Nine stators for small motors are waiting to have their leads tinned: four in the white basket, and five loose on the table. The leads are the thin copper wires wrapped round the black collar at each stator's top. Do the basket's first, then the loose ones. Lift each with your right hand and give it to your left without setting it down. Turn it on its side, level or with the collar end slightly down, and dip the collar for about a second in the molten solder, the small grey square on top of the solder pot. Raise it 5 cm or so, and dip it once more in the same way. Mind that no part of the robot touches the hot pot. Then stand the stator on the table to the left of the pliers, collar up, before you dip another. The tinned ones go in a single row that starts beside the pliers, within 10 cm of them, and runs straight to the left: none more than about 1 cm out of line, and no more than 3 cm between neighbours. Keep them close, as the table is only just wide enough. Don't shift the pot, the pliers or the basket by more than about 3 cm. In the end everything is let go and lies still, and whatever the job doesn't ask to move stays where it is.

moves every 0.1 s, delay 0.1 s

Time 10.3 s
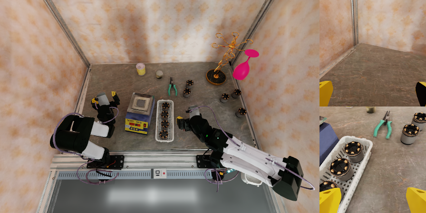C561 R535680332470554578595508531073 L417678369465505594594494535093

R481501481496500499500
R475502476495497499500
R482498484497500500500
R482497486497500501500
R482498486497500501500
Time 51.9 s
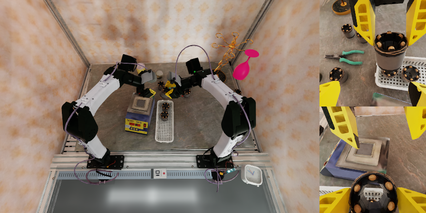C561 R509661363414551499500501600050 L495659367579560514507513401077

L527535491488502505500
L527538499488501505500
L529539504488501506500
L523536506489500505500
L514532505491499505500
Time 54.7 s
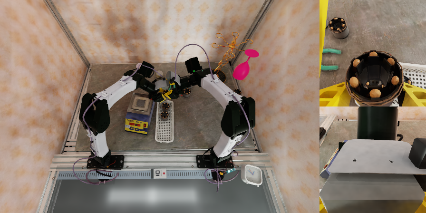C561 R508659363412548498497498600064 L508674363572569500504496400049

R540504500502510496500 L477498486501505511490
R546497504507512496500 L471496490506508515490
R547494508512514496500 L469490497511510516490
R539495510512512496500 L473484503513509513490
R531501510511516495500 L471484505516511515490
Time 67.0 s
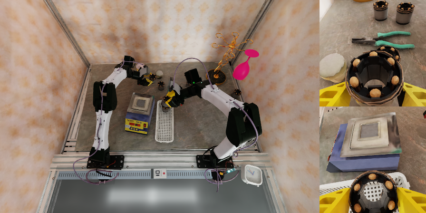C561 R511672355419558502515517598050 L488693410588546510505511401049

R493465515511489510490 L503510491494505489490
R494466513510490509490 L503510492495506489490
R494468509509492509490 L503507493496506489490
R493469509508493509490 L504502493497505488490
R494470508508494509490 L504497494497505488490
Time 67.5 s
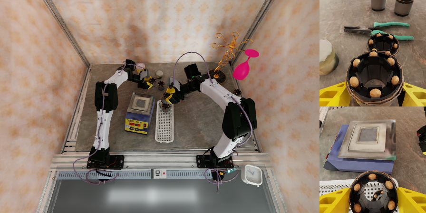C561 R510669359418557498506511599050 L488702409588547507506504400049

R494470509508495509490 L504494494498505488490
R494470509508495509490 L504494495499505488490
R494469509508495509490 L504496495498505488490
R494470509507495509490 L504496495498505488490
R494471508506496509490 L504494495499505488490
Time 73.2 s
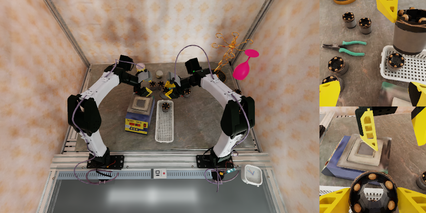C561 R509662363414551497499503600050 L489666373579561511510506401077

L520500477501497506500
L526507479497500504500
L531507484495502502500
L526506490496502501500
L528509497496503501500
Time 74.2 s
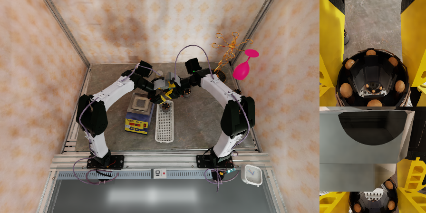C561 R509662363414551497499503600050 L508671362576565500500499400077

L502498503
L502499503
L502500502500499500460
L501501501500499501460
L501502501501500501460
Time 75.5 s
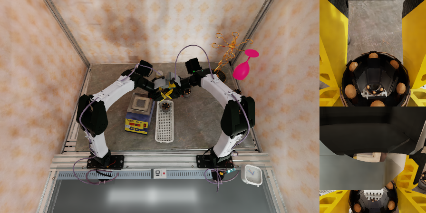C561 R509662363414551498499503600050 L509670363576565500501499400050

R499500499500500500515
R499500499500500500514
L500495499
R500503500 L500489497500501496490
R500504500 L501488497500501495490
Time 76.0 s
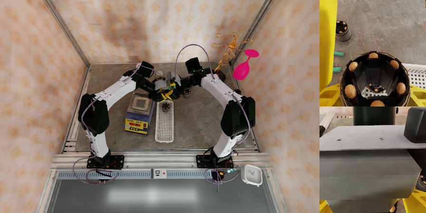C561 R509661363414550498498502600064 L509673364573568502503500400050

R507503501500502500500 L498492494498501498490
R514502501502503500500 L495496491497501500490
R526501501503506499500 L486500487497503507490
R537502501504508499500 L477503484498504513490
R542503507508511498500 L472499488503507516490
R543505512511512497500 L470494495508509517490
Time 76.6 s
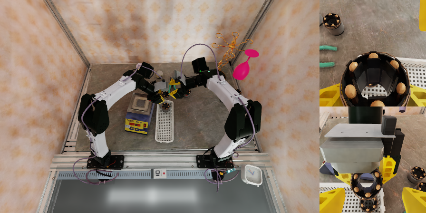C561 R517658364413549506506498600064 L506675361568573497500496400050

R536507514511510496500 L472491499510509514490
R530512515510514494500 L469492501512510516490
R525517515508519493500 L465495501513511520490
R518522511503523494500 L463492502515512522490
R513522513500526495500 L462491503516513523490
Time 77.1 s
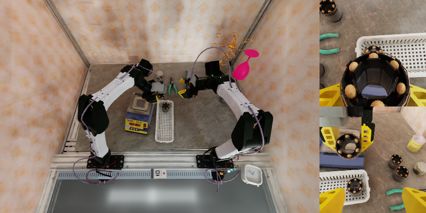C561 R528658366417549526521486597064 L498673361555584500488508401050

R508522515499529495500 L462493502516513524490
R504524516497530495500 L462493501516513524490
R500526512496530496500 L463492501516513525490
R501526510495530497500 L464488501517513525490
R502528508495530498500 L466484501518513524490
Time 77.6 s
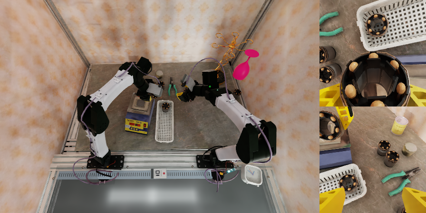C561 R528665366430554546547488587064 L488674364533594510470521407050

R503527507495529498500 L468481500518514524490
R502527506495529498500 L469480499518514525490
R502526505496529497500 L469482499518513526490
R502526504496528497500 L469485499518512526490
R503527503497528497500 L468488498517511527490
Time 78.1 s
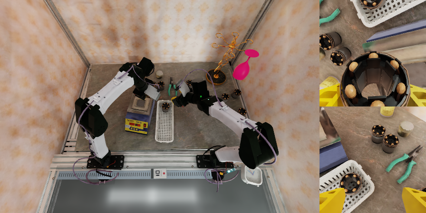C561 R524674363444561557568494573064 L482671366514596525450528418050

R502528502496527497500 L467491498517510528490
R500531500495526497500 L468490503519510528490
R497535498494524497500 L471489505519510527490
R498539498493522497500 L475486506519509524490
R502536499494518496500 L479484507517507519490
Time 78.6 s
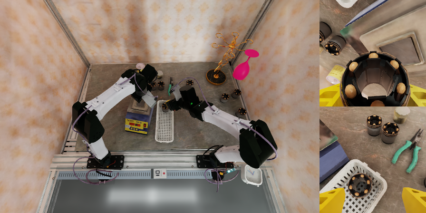C561 R518680360457565563582499557064 L475671363493593537431523431050

R504532501496517496500 L480485506516506518490
R504528501497515495500 L480486505515505517490
R502528501497514495500 L481487503514505517490
R503526501498513495500 L482487503513504515490
R504522502499511495500 L484487502511503513490
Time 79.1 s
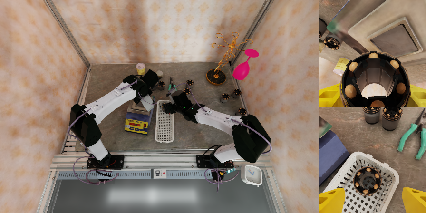C561 R515687358465570562588503547064 L473671363485587547422518441050

R503518503499508496500 L485488501509503511490
R502517503499507496500 L485489499507502510490
R500516503499506496500 L485491498506502509490
R500515503500505496500 L485491498506502509490
R502512504501505496500 L486490499507501508490
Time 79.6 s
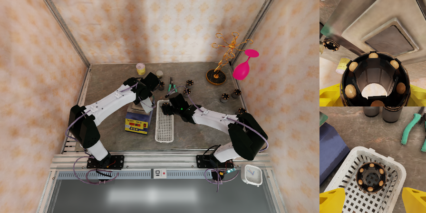C561 R514691356467572561590505543064 L472672362483585549418515445050

R504510506502505496500 L487488501507500508490
R504510506502505496500 L487487502507500507490
R504510506502504495500 L486487503507499507490
R504509507502504495500 L486487503507499507490
R504509507502504495500 L487488503507499506490
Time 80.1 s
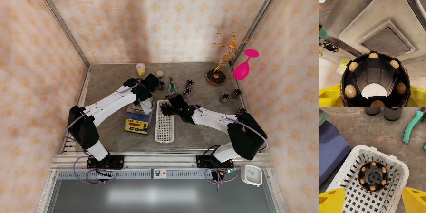C561 R513691356467572561591506542064 L472672361482585550417514446050

R504507506502504496500 L489492502505499505490
R503502505502503498500 L493496502504499504490
R501498504502502499500 L496499502502499503490
R500499503 L498500502
hold
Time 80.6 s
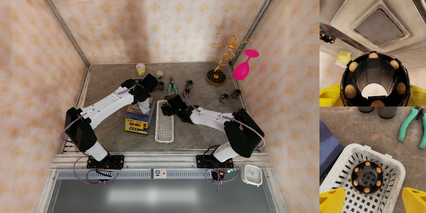C561 R514694357472573563592502539064 L469669362478581554416513447050

hold
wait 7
L502515502498498501490
L503529504496496502490
R500500499 L502537503494495503490
R501501499 L500543501492494505490
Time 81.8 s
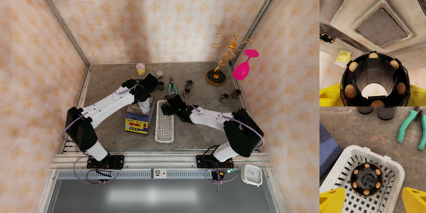C561 R514693358472572563592502539064 L469671362477581554417512446050

R496505502498500499500 L498532499493495504490
R492510506497500498500 L498519499496496502490
R489514508496500498500 L498511498497497501490
R489516507496500497500 L498508498498497501490
R493515504496501497500 L498508498498498501490
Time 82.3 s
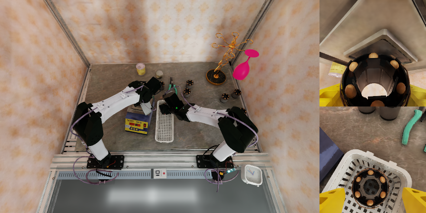C561 R511696360473574562592501539064 L470679363473582550418507444050

R495514502496501498500 L498507498498498501490
R499514500496501498500 L498507498
R502515499496501497500 L498507498
R502511498497500497500 L498505498
R503506498 L498504497
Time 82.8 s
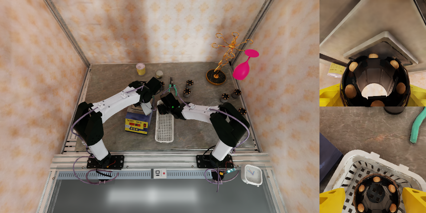C561 R509701362475577559593501538064 L470679363472583549418507443050

R503504498 L499489497501502499490
R503505498 L498473497504505497490
R503505497 L498472497504505497490
R503504498 L498458496508507495490
R503504498 L499448496510508494490
R503504498 L499450496510508494490
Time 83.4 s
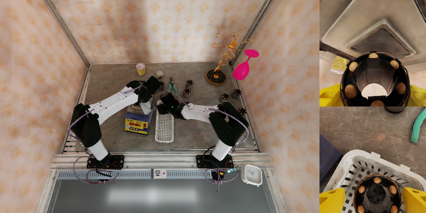C561 R509701362475577559593501538064 L469675363475582552417510445050

R503504498 L499458498508506495490
R503503498 L500466499507504496490
R503503498 L501489500502501498490
R503503498 L501505501498498500490
R503503498 L501520501495496502490
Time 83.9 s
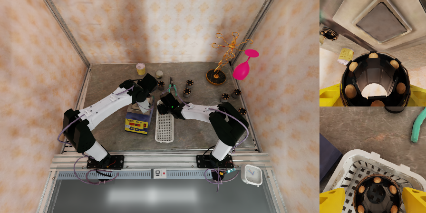C561 R509701362476577559593500538064 L469668362479580557416515448050

R503503498 L501534501492494504490
R503503498 L501528500494495503490
R502503498499500499460 L499522499495496503490
R502503498499500499460 L498516498496497502490
R500502498500500500460 L498513499497498502490
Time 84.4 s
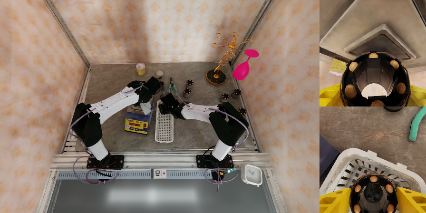C561 R509702362477578559593499537050 L470678363473582550418508443050

R500502498499500501460 L499511498497499502490
R500502498499500501460 L499506498
R500502498 L499505498
R500502498 L499505498
R501502499 L499504498
R500498499501500501490 L499504498
R500493498 L499503498
R499489498502499502490 L503494495498503496490
R499484498503499503490 L507484492498505492490
R499478497505499504490 L509475497498504484490
R499472497506498505490 L510465503498502477490
R499463497508498506490 L508461512498499472490
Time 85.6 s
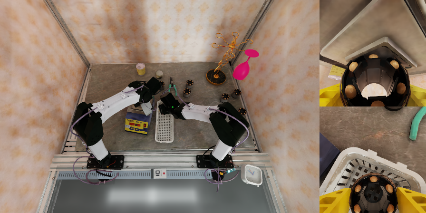C561 R510702361476578558593500538050 L471679362477585547418509443050

R497454500510498508490 L506459520498496471490
R492446501513496511490 L507463519497496470490
R486439503515494514490 L510468515495496470490
R481436503515489516490 L513473513493497469490
R478436503514484517490 L515477513491496469490
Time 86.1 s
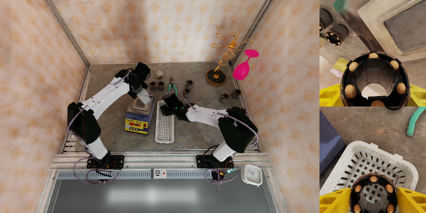C561 R511696357472577557591503542050 L470671371498591542430529434050

R479441503513480517490 L517480515491496468490
R482445504513479516490 L518483516490496468490
R487449507513480514490 L518483515490496467490
R487450508514480513490 L519481517492496466490
R487449507514479513490 L519480518493496465490
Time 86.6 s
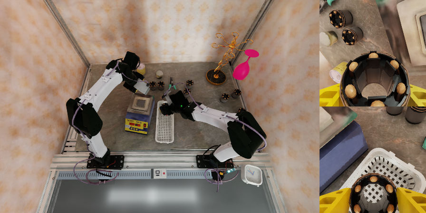C561 R509689354453574549580511559050 L470669378522592534449540424050

R488448507514479513490 L520479520494496464490
R489447507514479514490 L522477525495496463490
R488444508515479514490 L524475529497496462490
R487441508516479514490 L524475532499497462490
R485439509516479515490 L524475532500497462490
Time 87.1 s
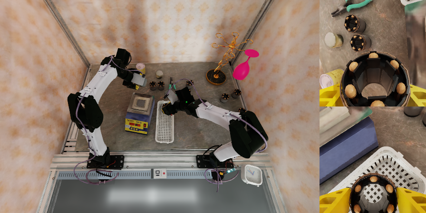C561 R510689353441572536566517574050 L470671385545585526473541413050

R485437510517479515490 L523475534500497462490
R486439511516479515490 L522476534501497461490
R488443509515479514490 L521479535501498461490
R489448508514479513490 L519482534502498461490
R490453506513479512490 L516494529497497463490
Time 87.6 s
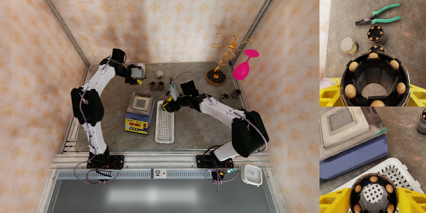C561 R510680354429566525548519585050 L473673398567568529499541409050

R491458505511478512490 L513504524493496466490
R492460504510479512490 L513503525493497465490
R492459504510479512490 L513497527496498464490
R492459505510480511490 L514490529502500464490
R493459506511480511490 L514485528507502464490
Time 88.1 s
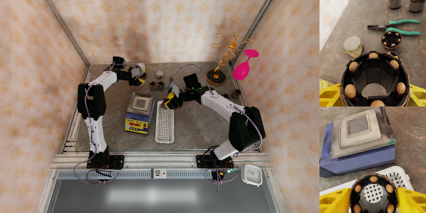C561 R510676355422561511530521593050 L474686408580550533524523406050

R493461508512482511490 L512491515505503473490
R494463508512484510490 L508499502500505481490
R494465508512485510490 L505504492497506488490
R494467506511488509490 L504496492499507491490
R494467506511489510490 L504500491500508492490
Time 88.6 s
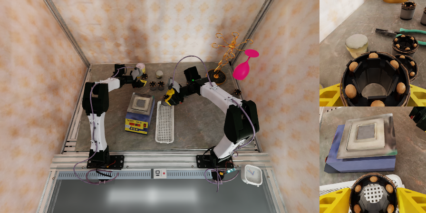C561 R510671358419559502514517598050 L476695412586538536535509407050

R494467507511490510490 L504503491500508492490
R494467509511490510490 L504506491499508492490
R494467509511491510490 L504505491500507492490
R494469508511492509490 L504501491501507492490
R494470506510493509490 L504496492502507492490
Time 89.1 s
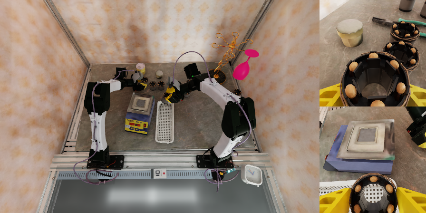C561 R510669360418558498506512599050 L476703411585540533535502406050

R494470506509494509490 L504492495504508492490
R494471506509495509490 L504491496504508492490
R494471507509495509490 L504491496504508492490
R494471507508495509490 L504490496504508492490
R494470508508495509490 L504488496505507492490
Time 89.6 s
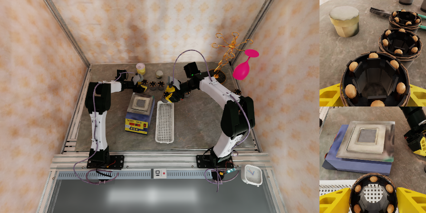C561 R510669361418558497503509600050 L476708409585542531536498407050

R495471506508496509490 L504485496505507492490
R495472505507496509490 L504484497506508492490
R495472504507496509490 L504484497506508492490
R494472504507497509490 L504484497506507492490
R495475503506497509490 L504483497506507492490
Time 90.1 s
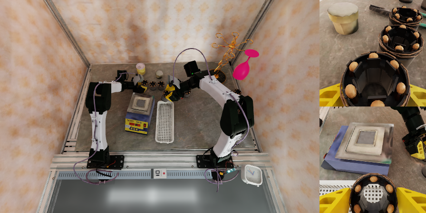C561 R510667362417556497502507600050 L476709409585542531536497407050

R496482501505498507490 L504482497506507492490
R497485502504498505490 L504483496505507492490
R498488502505499503490 L504486496504507493490
R499491502504500502490 L505489495503506495490
R500495501 L505492496502504496490
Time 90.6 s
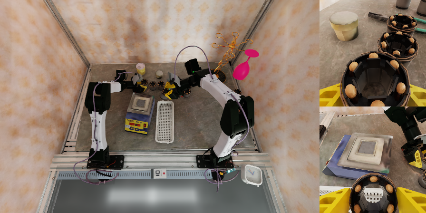C561 R509663363414551497499504600050 L476707409588537530533499405050

R500497500 L504495498501503498490
R501498499 L502497498
R501498498 L501499499
R501499498
R501500498
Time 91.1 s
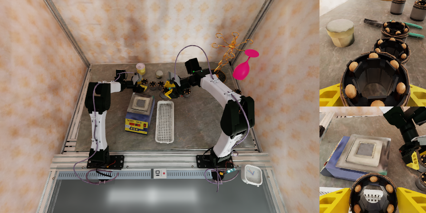C561 R508662363414550498499502600050 L476705408590534527529499404050

R501503499
R501504499
R501505499
R501505499
R501504499
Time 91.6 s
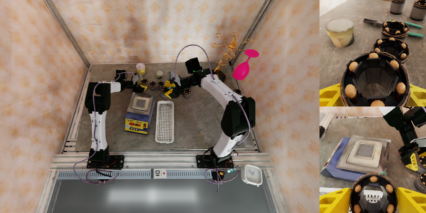C561 R508661363413550498499501600050 L476705408590534527529499404050

R500503500
R500502500
R500502500 L501499502
R500502500 L501499502
hold
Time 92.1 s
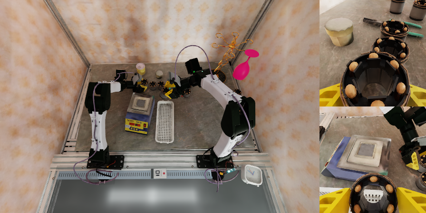C561 R509661362414550498499502600050 L476705408590534527529498404050

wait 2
L499503501
L499507500
L499510499498499500490
L500513499
L500516498497500501490
L500517498497500501490
L499513499
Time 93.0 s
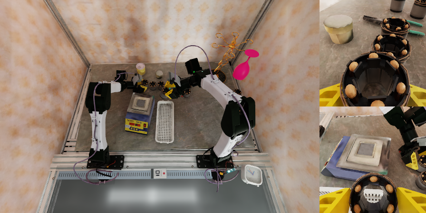C561 R509662363414551498499502600050 L476707408590535526529497404050

L499509499
L500505499499500500516
L500505499499500500516
L500505499499500500515
L500507497
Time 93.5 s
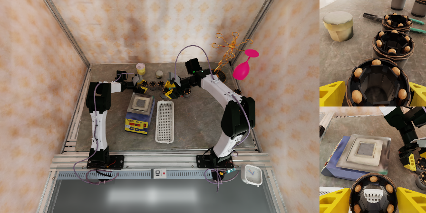C561 R509662363414551498499502600050 L476708408590535526529497404065

L500508496
L500508496
L492503494498498500500
L485499492498497500500
L478486489499495500500
L472468492502494500500
L472454495505493500500
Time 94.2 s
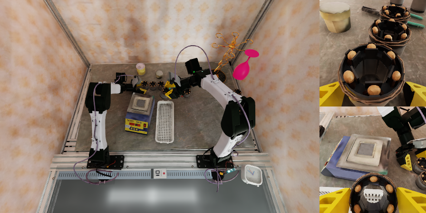C561 R509662363414551498499502600050 L473711406589536527531494405065

L479443498505495501512
L487440497504498502512
L491442495501500504507
L493454495500500504500
L493452496500501505500
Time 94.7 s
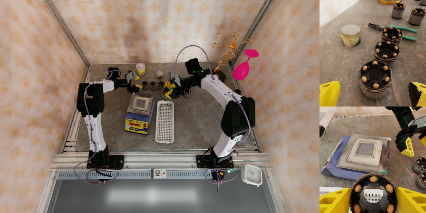C561 R509662363414551498499502600050 L468694406588535531534500406077

L493450495499501506500
L494444495499502507500
L494451493499501507500
L496455481495501509500
L499461468491502512500
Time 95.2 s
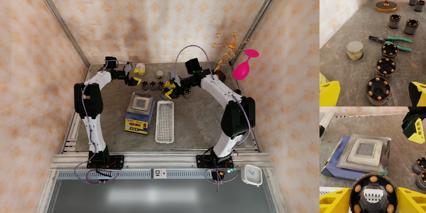C561 R509662363414551498499502600050 L468679407588539528530503405077

L502462462489502514500
L510461459495503513500
L519462456500505512500
L524465456504506510500
L523476454503505510500
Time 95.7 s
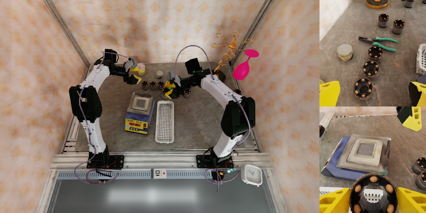C561 R509662363414551498499502600050 L472667398584549523524503403077

L520490452500503510500
L519498451499502510500
L511500463498501508500
L512499466500499509500
L514500466502498511500
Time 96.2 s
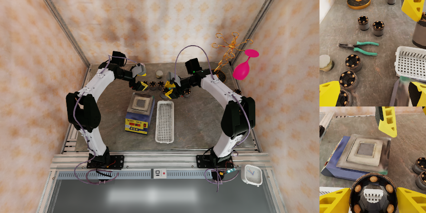C561 R509662363414551498499502600050 L482664382582555517515507401077

L514501465503497511500
L521497467502499509500
L523496472501499506500
L524499474499500505500
L528504477496502503500
